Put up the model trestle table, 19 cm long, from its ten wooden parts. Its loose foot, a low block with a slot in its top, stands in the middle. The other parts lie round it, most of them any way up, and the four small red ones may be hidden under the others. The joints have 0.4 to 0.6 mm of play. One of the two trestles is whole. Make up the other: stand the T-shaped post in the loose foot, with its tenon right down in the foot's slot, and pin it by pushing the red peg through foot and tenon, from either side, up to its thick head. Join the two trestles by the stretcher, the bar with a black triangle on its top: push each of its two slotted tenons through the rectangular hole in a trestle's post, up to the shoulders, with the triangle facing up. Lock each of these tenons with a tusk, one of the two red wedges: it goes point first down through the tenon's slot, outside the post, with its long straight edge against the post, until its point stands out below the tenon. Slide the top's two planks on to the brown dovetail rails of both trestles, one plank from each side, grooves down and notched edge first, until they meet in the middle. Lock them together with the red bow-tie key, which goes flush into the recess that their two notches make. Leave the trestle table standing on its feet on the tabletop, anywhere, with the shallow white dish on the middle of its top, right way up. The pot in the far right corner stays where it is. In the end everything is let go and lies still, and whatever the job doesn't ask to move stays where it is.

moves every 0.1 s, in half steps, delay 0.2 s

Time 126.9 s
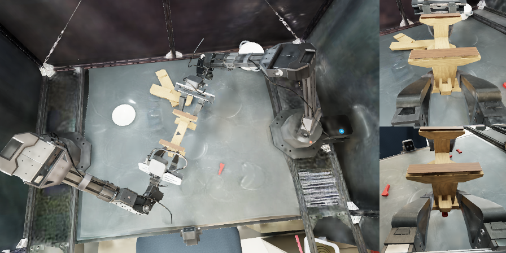C571 R496700321465534413407498537034 L487696295535534588593498464034

R497502492
R497504492
R497502492
R497502492
R497502494
R499502492
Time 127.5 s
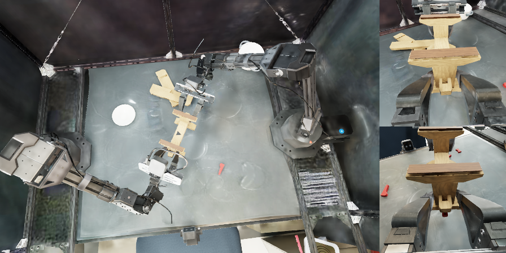C571 R496700321464534413407498537034 L487696295535534588593498464034

R499502492
R499502494
R499500494
R499500496 L499500504
R501508496 L500506502
R500512498 L500512500
R500518500500502500490 L502516498
R500518500 L502518500
R500520500 L500520500
R500522500 L502522500
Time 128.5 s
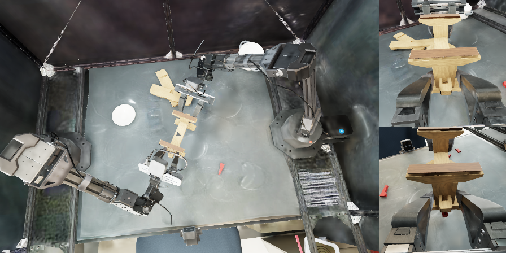C571 R496701320464534413408498538034 L487697294535534587593498464034

R500526500 L502524500
R500526500 L500526500502502500490
R500524500500500498490 L502524500
R500524500 L500524500
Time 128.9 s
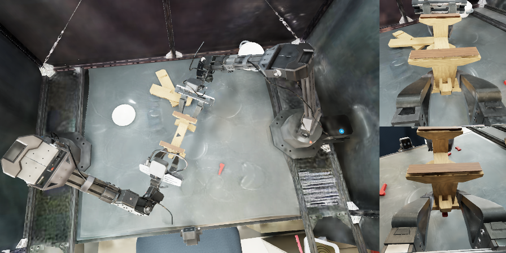C571 R496703320464534413408498538034 L487699294535534588593498464034

R500524502 L500524502
R502524502 L500524502
R500526502 L500524502504500501490
R502526500 L500526500
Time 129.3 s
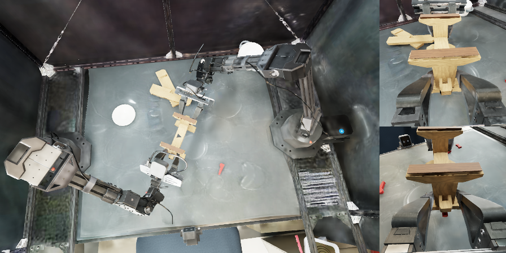C571 R496706320464535414408498538034 L487702294535534587593497464034

R502526500502500498490 L500524502
R502524500 L500524500
R500526502 L500526500
R502526502 L500524500
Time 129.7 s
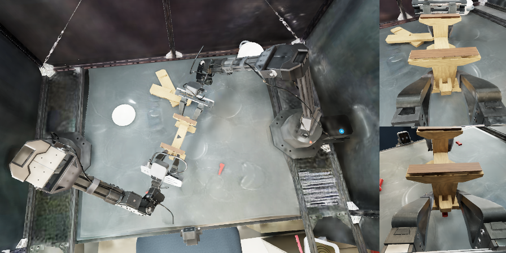C571 R496709320464536414408498538034 L487705294535533588593498464034

R502524502 L500522500
R502524500 L500522502
R502526502 L500524500504502501490
R502526502 L500524502
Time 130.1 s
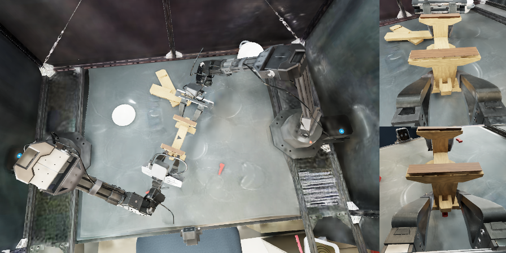C571 R496711320464536414408498538034 L487708294535533588593498464034

R502526500 L500524502
R502526500 L500524500
R500522500 L500522502
R502522500500498498490 L500522502
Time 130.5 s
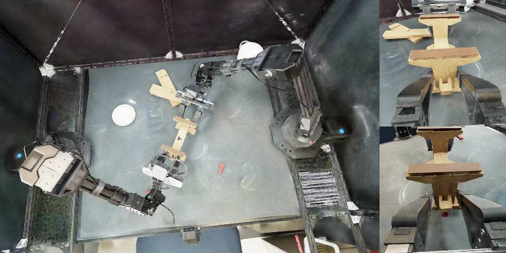C571 R496714320464536414408498538034 L487711294535532588593498464034

R502524500 L500522502
R500524500 L500522500
R500522502 L498520500
R500518500 L498518500
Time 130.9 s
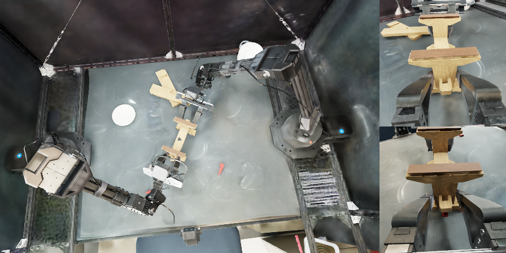C571 R496717320464537414408499538034 L487713294535531588593498464034

R500514502 L500514500
R500514502 L500514500
R499510504 L500510500
R499510504 L500508502
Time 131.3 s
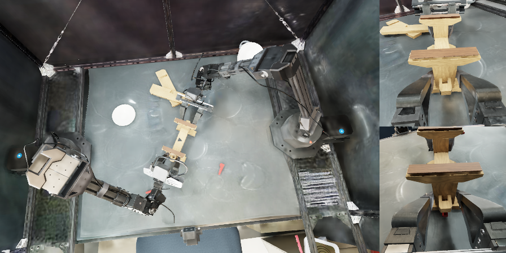C571 R496719320464537414407499538034 L487715294535531588593498464034

R499508504 L500506502
R498508502 L500506500
R499506504 L500506500
R499508504 L500506502
R499506504 L500506502
R499506504 L500506502
R500506502 L500506502
R500506502 L500506500
R500502500 L500502500
L500502500
R500502500500500500523 L500502500500500500523
R500500500500500500523 L498502500500500500523
R502502500500500500520 L500502500500500500520
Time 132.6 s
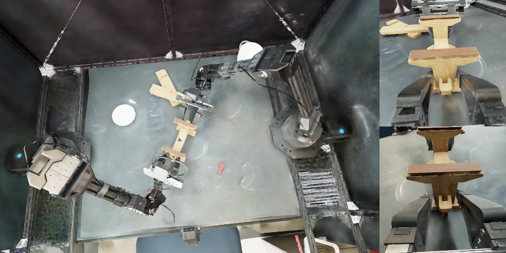C571 R496719320464537414407499538035 L487716294535531588593498463035

R505504511 L498504500
R505506519 L496504497
R504502515 L496504497
R504504515 L496504497
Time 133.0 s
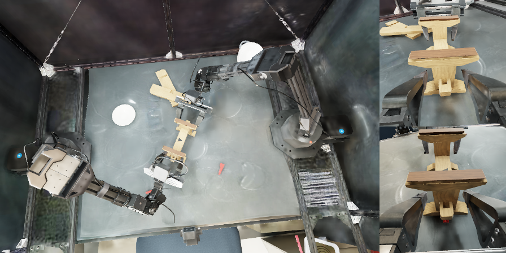C571 R496719318465536413407499537056 L487715294536530588593498463055

R506502515 L495500491
R508496515 L492496485
R513492526 L486492468
R513484534 L483486451
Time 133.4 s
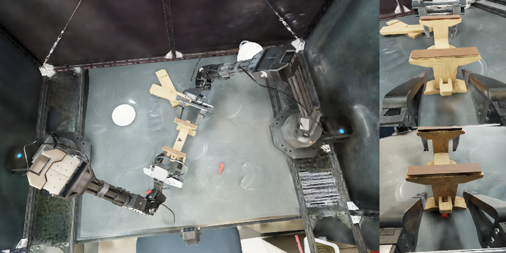C571 R496719320465537414407499538056 L486715294535531589593498464056

R514480542 L479480436495506505470
R512474546 L477476436491510509470
R507476535 L473474444484514516482
R505478525 L471478449479518521500
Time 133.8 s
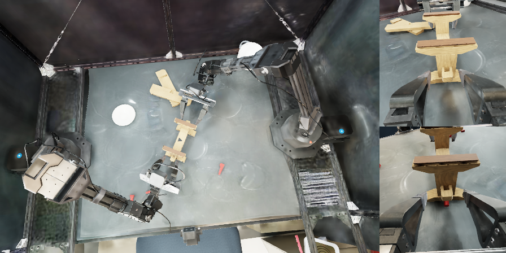C571 R499719326465536414407500537056 L483715287534532588593501464036

R500484512 L468486457476522525500
R497486506 L465492461474524527500
R495486505 L465492459474528527500
R495488505 L465494459474528527500
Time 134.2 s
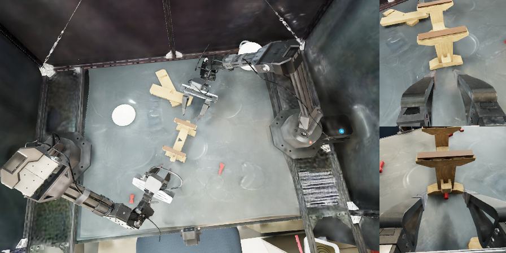C571 R501717329465536414407500537056 L479712280537548580588508454026

R493486505 L464496457474530525500
R495490503 L461500458475532523500
R498494502 L462500456473534520500
L462502454473534520500
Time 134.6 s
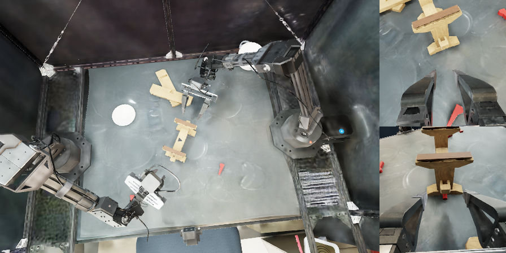C571 R500716330465536414407499537056 L473712274540565564578513439026

L462504456475536519500
L462504454475536517500
L462508456478536515500
L465508461480532511500
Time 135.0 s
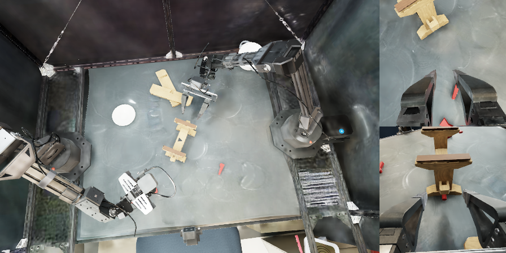C571 R500716330465536414407499537056 L468712267542579545563511423026

L470508468483526510500
L481506475489516505500
L485504480492514503500
L484506484494514503500
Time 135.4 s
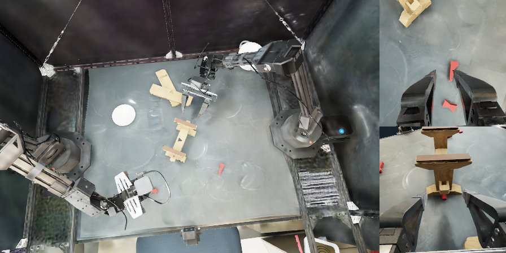C571 R500716330465536414407499537056 L463713262542586529548506413026

L482506481493516505500
L482506481493516505500
L484506484494514503500
L486504484494512501500
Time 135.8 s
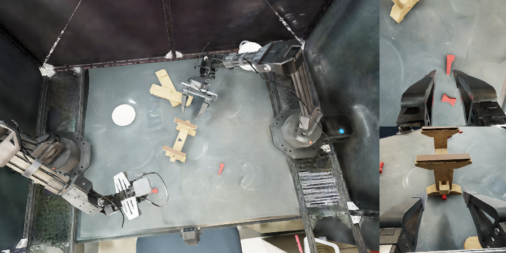C571 R500716330465536414407499537056 L461714259542588522542503409026

L486506484494512503500
L489504488498510502500
L493502491
L495502493
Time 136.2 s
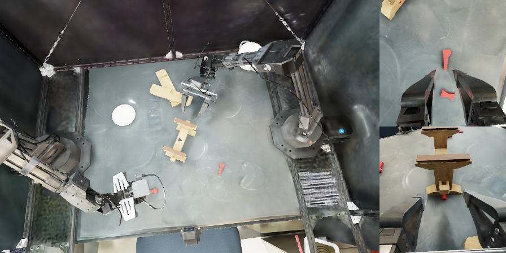C571 R500716330465536414407499537056 L459715257542589517537500407026

L495502493
L497502494
L495502493
L495502495
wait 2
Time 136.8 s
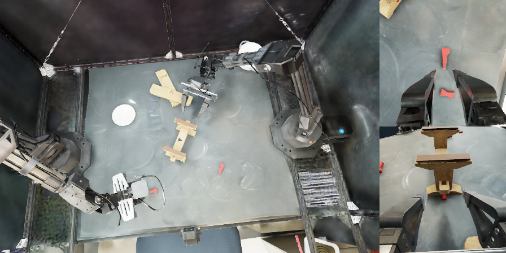C571 R500716330465536414407499537056 L458715257542589516536500407026

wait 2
L506516501
L510530503500498500500
L511544506
L509546507
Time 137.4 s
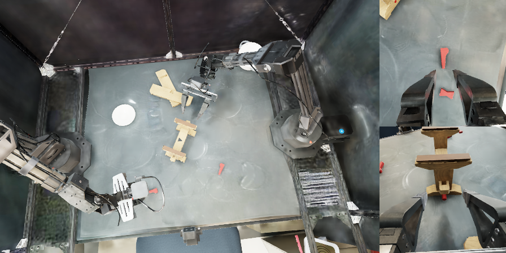C571 R500716330465536414407499537056 L459716256543589515534500406026

L509542511
L508536513
L506532513500494502500
L504524513500494502500
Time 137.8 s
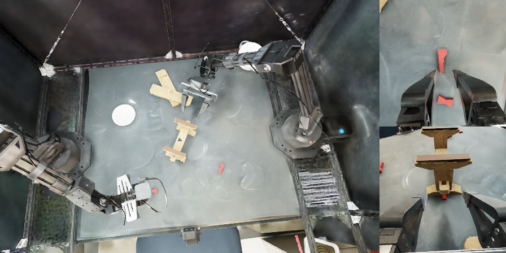C571 R500716330465536414407499537056 L460722256543589515533500406026

L504522513
L506522513
L508524513
L506522513
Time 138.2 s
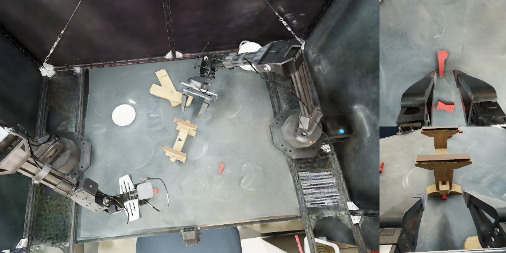C571 R500716330465536414407499537056 L461725256543589515534499406026

L506514513
L505510511
L503508510
L503508510
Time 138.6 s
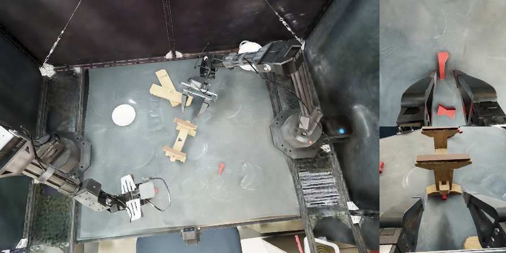C571 R500716330465536414407499537056 L462727257543589515534500406026

L503506510
L503506510
L501506508
hold
hold
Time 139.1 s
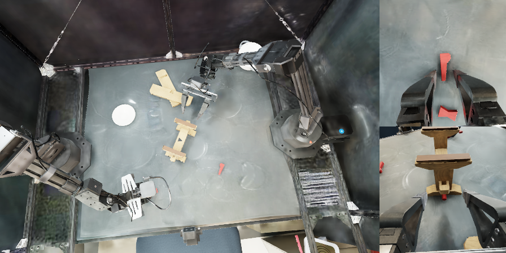C571 R500716330465536414407499537056 L462728258542589516535500406026

hold
hold
L500500500500500500474
L500500500500500500474
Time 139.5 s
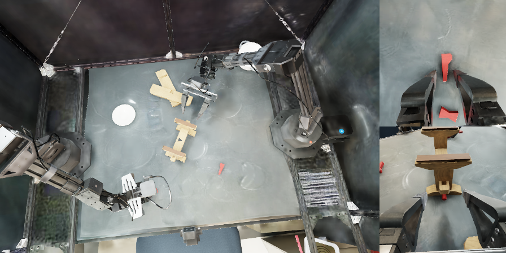C571 R500716330465536414407499537056 L462728258542589516536500407026

L500500500500500500487
L500500500500500500493
L500500500500500500493
L500500500500500500493
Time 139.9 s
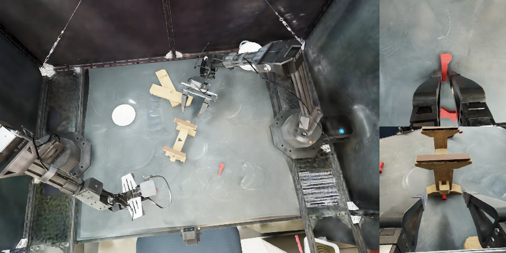C571 R500716330465536414407499537056 L462728258542589516536500407008

R501494506 L500492498
R504490513 L500486500
R512476530 L504462501498498498493
R516464545 L508440499497498494493
R522450562 L518408499494490487493
R525442570 L526390500491484481493
R523446566 L530390500489482478493
